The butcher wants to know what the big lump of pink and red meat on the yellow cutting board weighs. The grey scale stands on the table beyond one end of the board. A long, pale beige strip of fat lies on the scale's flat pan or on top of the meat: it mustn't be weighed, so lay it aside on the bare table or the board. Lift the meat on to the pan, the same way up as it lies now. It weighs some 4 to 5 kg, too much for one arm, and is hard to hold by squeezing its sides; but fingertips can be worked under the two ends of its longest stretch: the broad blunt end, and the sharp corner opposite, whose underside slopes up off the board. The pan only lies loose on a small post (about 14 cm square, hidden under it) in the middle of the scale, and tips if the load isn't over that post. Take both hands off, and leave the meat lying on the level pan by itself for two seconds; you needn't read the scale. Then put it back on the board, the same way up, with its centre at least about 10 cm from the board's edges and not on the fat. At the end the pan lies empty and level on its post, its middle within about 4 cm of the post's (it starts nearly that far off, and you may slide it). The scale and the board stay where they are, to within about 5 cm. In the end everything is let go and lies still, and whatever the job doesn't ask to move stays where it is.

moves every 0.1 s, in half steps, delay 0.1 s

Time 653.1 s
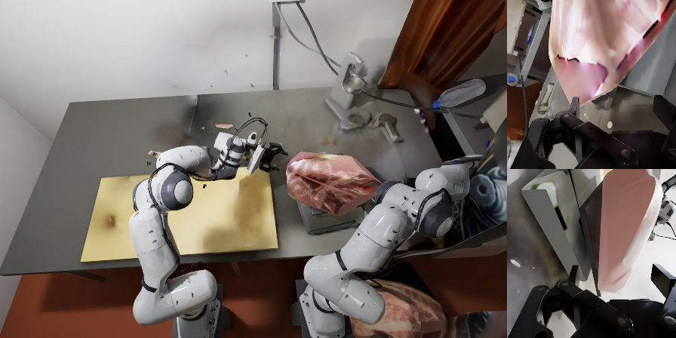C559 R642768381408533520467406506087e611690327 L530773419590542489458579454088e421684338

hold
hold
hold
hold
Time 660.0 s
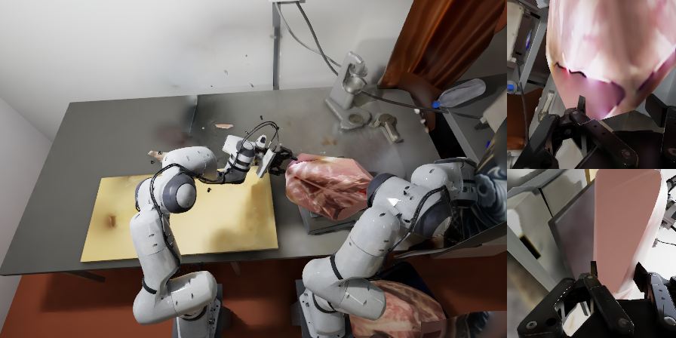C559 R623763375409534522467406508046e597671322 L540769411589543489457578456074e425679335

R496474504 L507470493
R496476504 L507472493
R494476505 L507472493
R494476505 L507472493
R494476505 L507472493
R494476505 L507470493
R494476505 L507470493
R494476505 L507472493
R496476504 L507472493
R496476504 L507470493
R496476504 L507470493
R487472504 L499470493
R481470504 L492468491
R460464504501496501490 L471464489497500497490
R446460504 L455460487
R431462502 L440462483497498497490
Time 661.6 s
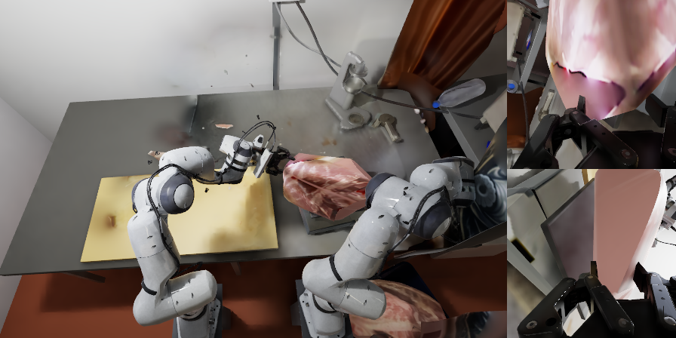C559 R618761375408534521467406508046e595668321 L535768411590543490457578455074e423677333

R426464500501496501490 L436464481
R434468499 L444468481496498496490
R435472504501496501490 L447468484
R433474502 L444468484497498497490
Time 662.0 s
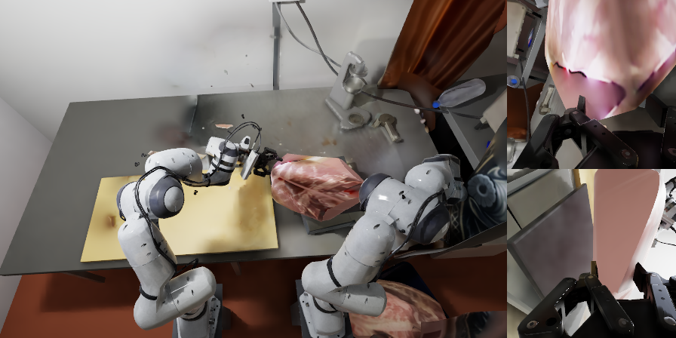C559 R605759375408534519466406508045e587661316 L521766409590543492458579455074e417671327

R426476503503496503490 L437470482496498498490
R449476504 L459470486
R453476506501496501490 L464472488496498496490
R446478507 L458474487
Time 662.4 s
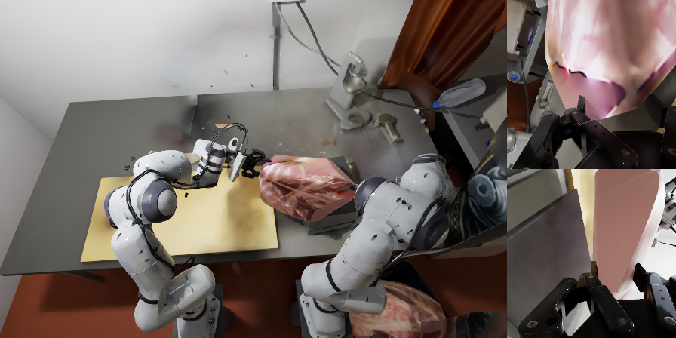C559 R593758374408534518467406507045e582657311 L508766407590543493459579454074e414667322

R425478505501496501490 L434474482494498497490
R439478505 L449472487
R447478505503496503490 L461472487497498497490
R447478505 L459474486
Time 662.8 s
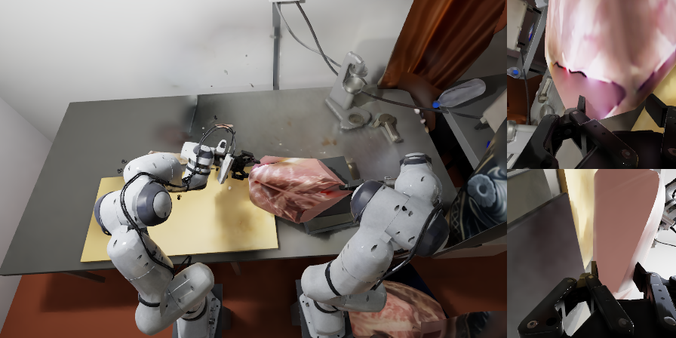C559 R581758374407534515466406506045e578653306 L496766405590543495460579453074e411664317

R425478505503496503490 L435474484494496497490
R438478507 L449472487494498497490
R446478507501498501490 L459472489496500496490
R447478505501498501490 L461474487496500496490
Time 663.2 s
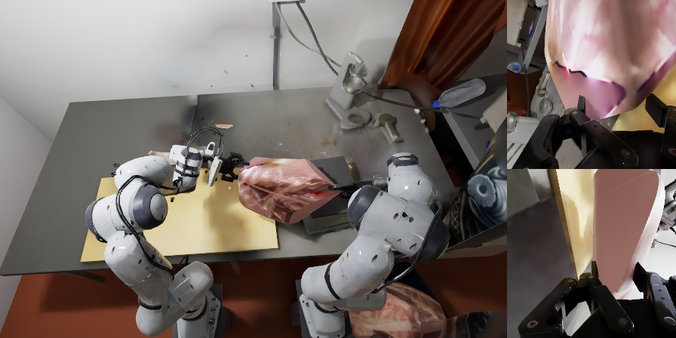C559 R570758374407534514466406505045e575651302 L484766404590543497461579452074e409662313

R425478508501496501490 L438474484496498496490
R437478509 L449472487496498496490
R445480508 L458472487
R446478507503498503490 L459472486494500497490
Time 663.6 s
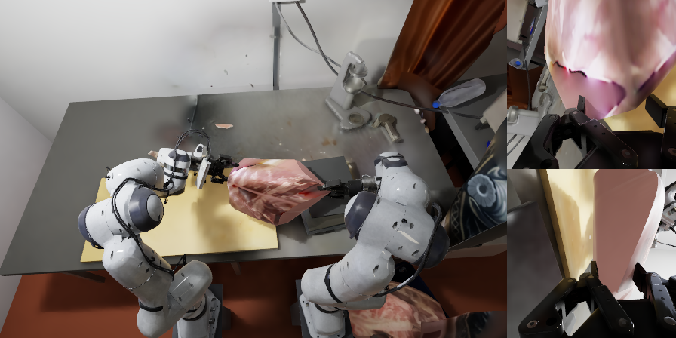C559 R559758374407535511466406505044e572649298 L472766402590543499462579452074e407660310

R425478508 L438472484494498497490
R437478509 L451472486494498497490
R445480508501498501490 L459474486496498496490
R447480508501496501490 L461474485496500496490
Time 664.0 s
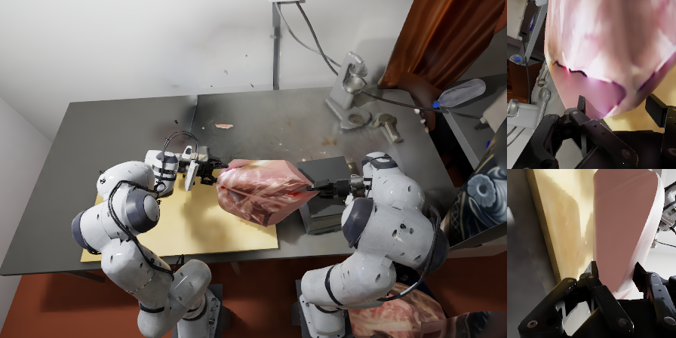C559 R547758374407534510466406504044e570648294 L460765400590543501463579451074e405660307

R425480510 L437474482496498496490
R436480508 L451472486494500497490
R445480505503498503490 L459472486494500497490
R445476508 L461472487496500496490
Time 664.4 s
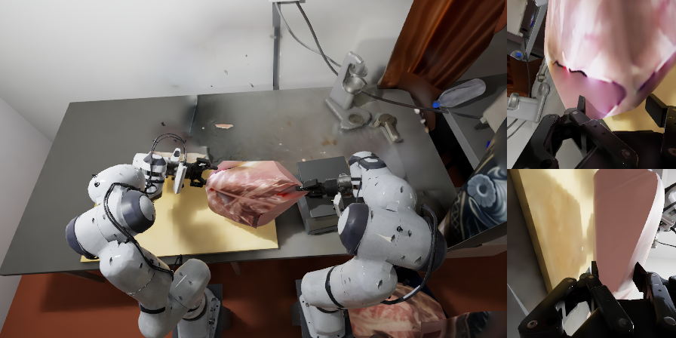C559 R536758374406535508466406504044e568647293 L448766399590543503464579450074e402659306

R425476510503496503490 L437474482495498494490
R435478509 L450474484495498494490
R445478508 L459474486496500496490
R445478508503498503490 L462472489496500496490
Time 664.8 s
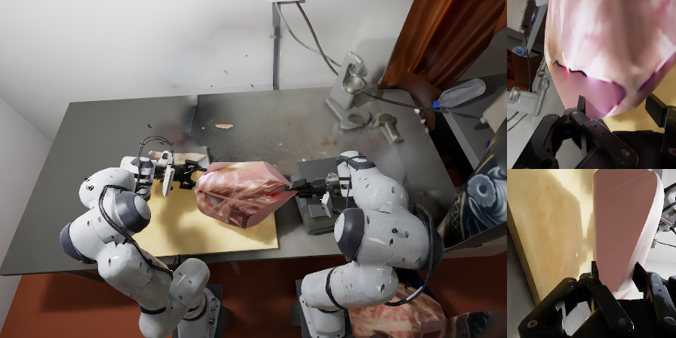C559 R524758374406535506466406503044e566647291 L436766397590543505465579450074e399660304

R422478507 L438472484494498497490
R435478509 L450474484493498496490
R442478508503498503490 L459474486495500494490
R443478510503498503490 L461474487495500494490
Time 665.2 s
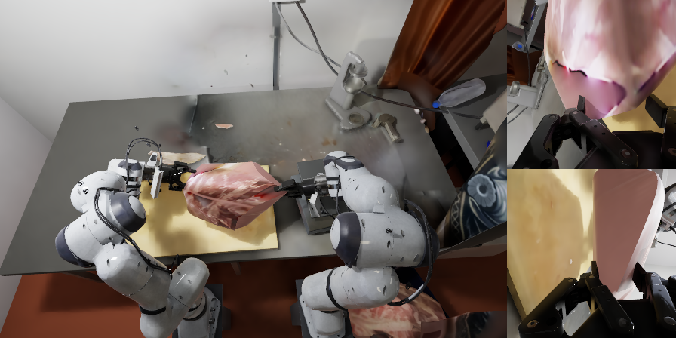C559 R513758374406534504466406502044e563647291 L424766395590544507466579449074e396661303

R422480510503496503490 L438474484496498496490
R436480508 L454474483496500496490
R446488507 L464482488496500496490
R446492510503498503490 L464488490495502494490
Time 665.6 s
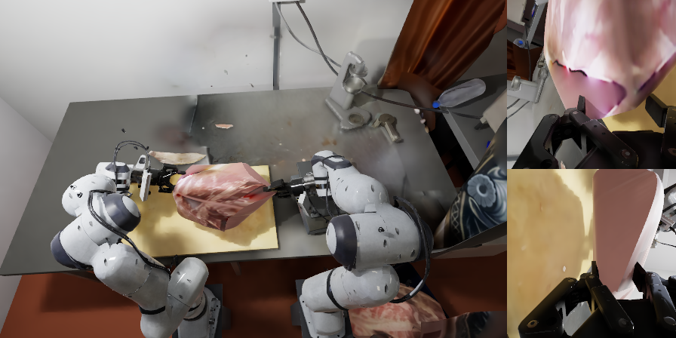C559 R502759374406535502465406501044e561647292 L412766393590544509467579448074e392663302

R426494509 L444490484495500494490
R418502509 L434496480495498494490
R428506508503496503490 L445498483496500496490
R442506511 L461498490496500496490
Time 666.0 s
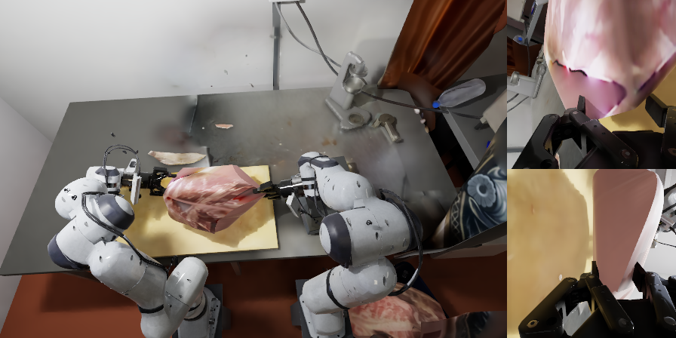C559 R489763373406535501465406501043e557648296 L400771392590543510468579448074e386667303

R439508511 L458502490496500496490
R432510506 L451504486495500494490
R436510505 L455502484495502494490
R436512508501498504490 L457504486495502494490
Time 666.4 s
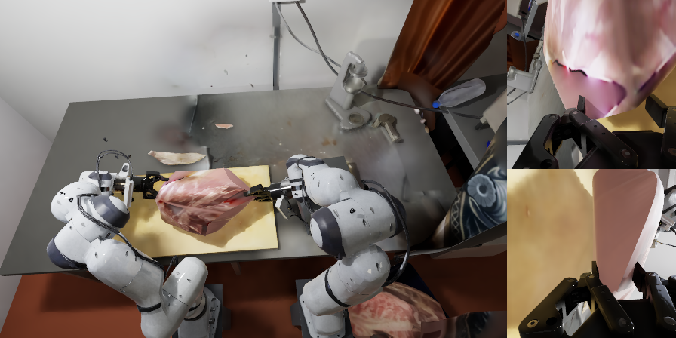C559 R479770373406535500465406501043e552650303 L389778391589543511468579447074e380673305

R436514511 L457504486496502496490
R446506510 L465498486496500496490
R449510507 L469502485496502496490
R456510508503498503490 L476506487495502494490
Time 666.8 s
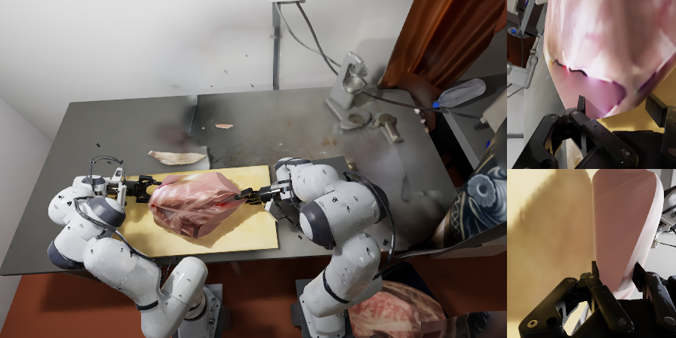C559 R469777373406535499465406501043e547654311 L379785390589544512469579447074e375681307

R461520512 L483512491495502494490
R469524510 L489514488495502494490
R483520508 L503508489496502496490
R487514509 L509500492496502496490
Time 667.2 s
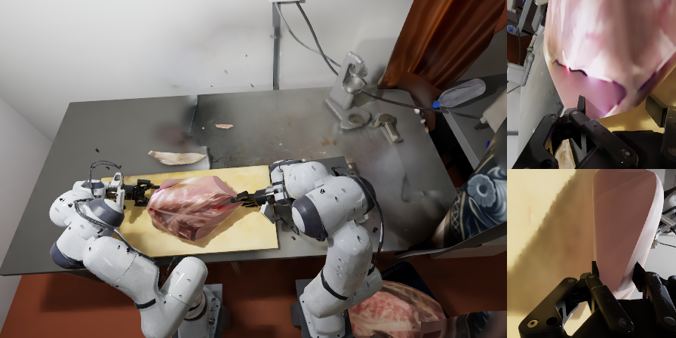C559 R465786373406535498465406500043e543659317 L375793389589543512469579447074e371687308

R486500511 L509488492496502496490
R486502508 L509492492497502494490
R486506505 L510496490499502493490
R484506504 L510498490499504496490
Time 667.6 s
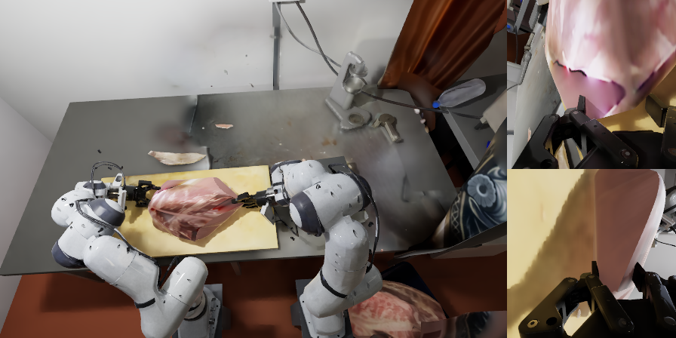C559 R465789373406534499466406501044e542661320 L375796389589543512469578446074e370689309

R486504502 L506498489
R487504501 L503502489
R487504501 L503502489
R493504501 L498502489
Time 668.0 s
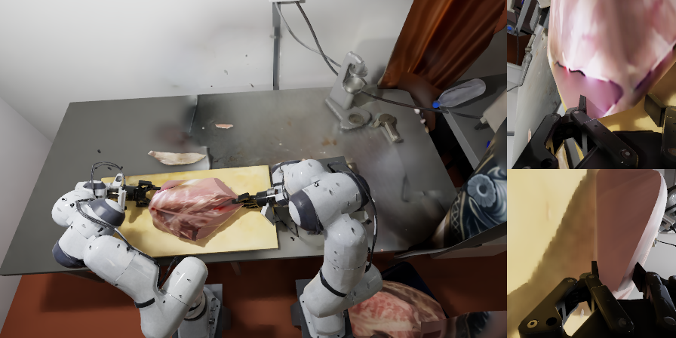C559 R465790374406533499467406501044e542662322 L375796389590543511469578446072e370690309

R499504501 L492502488
R501504501 L489502488
R500504500 L489502488
R500504500 L489502488
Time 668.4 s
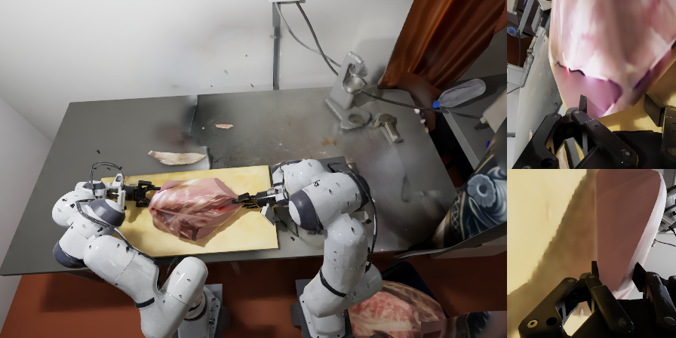C559 R465790374406533499467406500044e542662322 L374796389590541511470579446071e370691310

R500504500 L491502487
R500504500 L491502487
R500504500 L492502488
R500504500 L492502488
R500504500 L493502490
R501504499 L493502490
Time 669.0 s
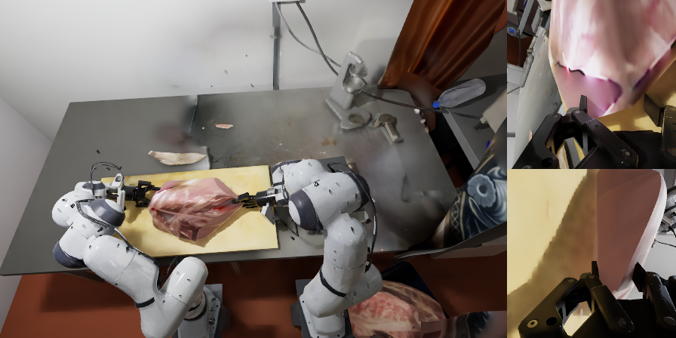C559 R465791374406533499467406499044e542662322 L374796389590542511470579446070e370691310

R501504499 L493502490
R501504499 L493502490
L493502490
L493502490
L493502490
L495502489
L496502490
L496502490
L496502490
R501502499500500500540 L495502491500500500519
R501502499500500500540 L495500491500500500519
R501502499500500500540 L493500493500500500519
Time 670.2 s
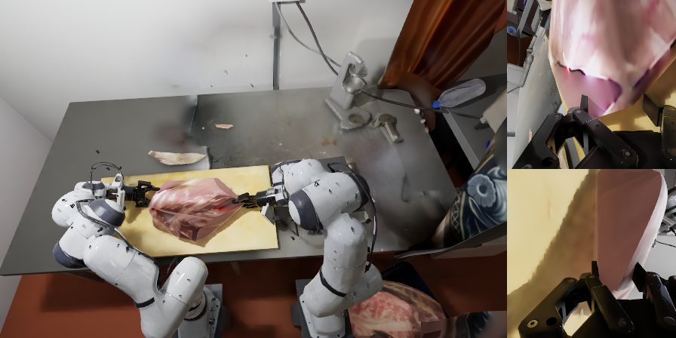C559 R465791374406534499466406498047e542662322 L373796389590542511470579446072e369691310

R501498499497502503536 L497496497499500499513
R499490501497502503527 L503498506500500500505
R498486507500502503518 L504498507
R503488509500502503509 L498498504
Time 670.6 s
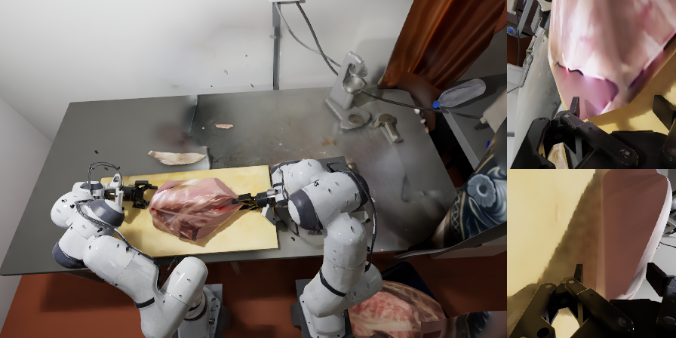C559 R466792373406534498466406498083e542663322 L372795388590542510470578446088e369691309

R508494503 L496498504
R518496502 L490496501
R524494502 L487498498
R537492501 L480498499
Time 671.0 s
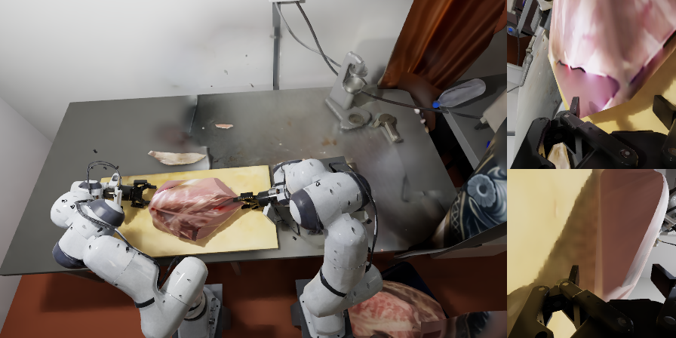C559 R468791374406534499466406499087e543662322 L371794388590543510469578446088e369691309

R547492500 L477498499
R558482500 L472490499
R561472501 L470482498
R554444499 L468454498
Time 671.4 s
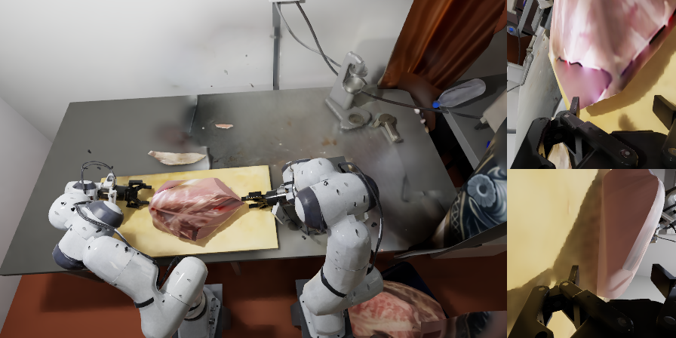C559 R478789374406534499466406499087e547660320 L365793388590542511469578446088e368693309

R544424500 L468432498
R535410500 L468416498
R534412498 L470416498
R524438497 L480444499
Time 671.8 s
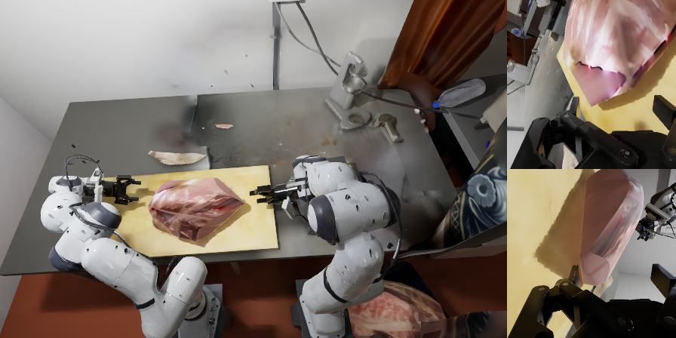C559 R487774375406534499466406499087e554653309 L357778387590543510469578446088e368691307

R516462496 L490466501
R506488497 L500490503
R503496500 L503496503
R501496501 L503500503
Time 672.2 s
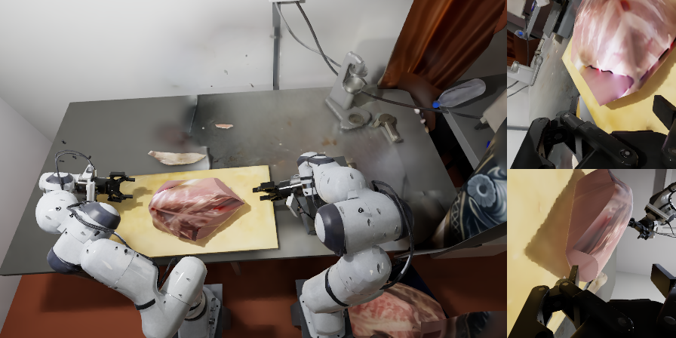C559 R490767374406534499466406499087e556650302 L355771386590543510469578446088e368689306

L503500503
L503500503
L503500503
L503502503
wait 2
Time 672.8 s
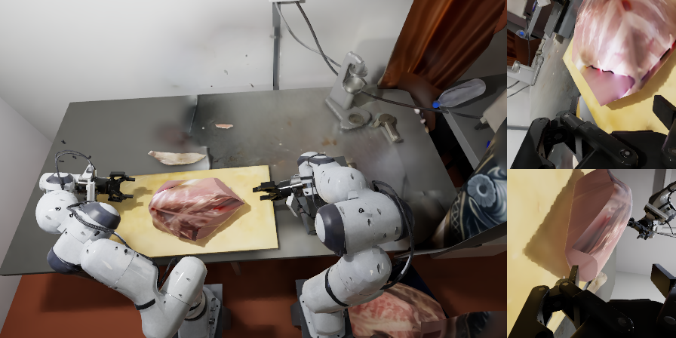C559 R490767374406533499467406499087e556650302 L355771387590542510470578446088e368689306

hold
hold
hold
hold
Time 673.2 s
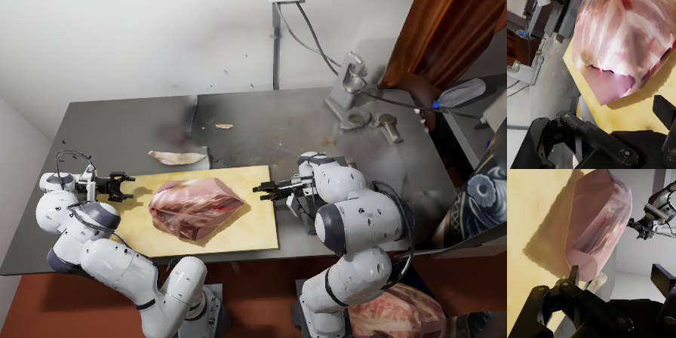C559 R490767374406533499467406499087e556650302 L355771387590542511470578446088e368689306

hold
hold
hold
hold
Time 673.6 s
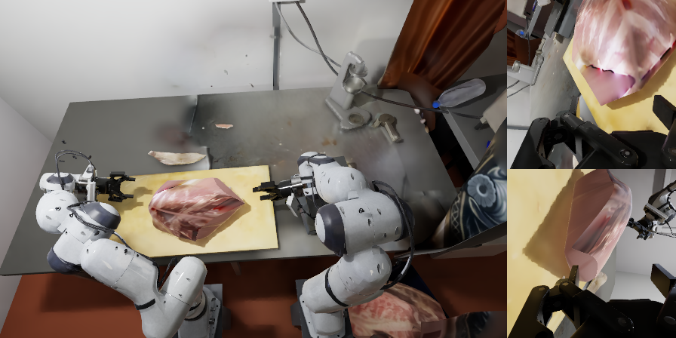C559 R490767374406533499467406499087e556650302 L355771387590542511470578446088e368689306

hold
hold
hold
hold
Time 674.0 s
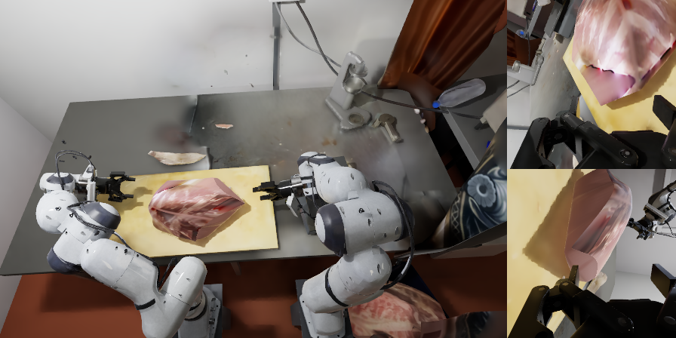C559 R490767374406533499467406499087e556650302 L355771387590542511470578446088e368689306

done
